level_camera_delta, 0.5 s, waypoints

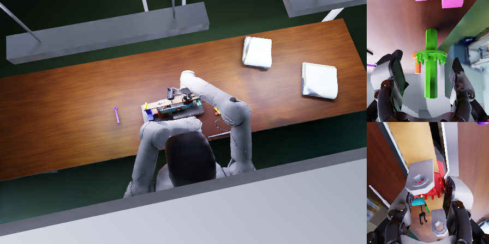R 21 1260 463, 0 100 1, 2 -1 100, 44. L -84 1365 202, -54 82 -19, 37 2 -93, 64. Camera 1425, 0 97 23, 100 1 0

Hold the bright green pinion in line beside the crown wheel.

R500500500500500500484 L493513492497499499466
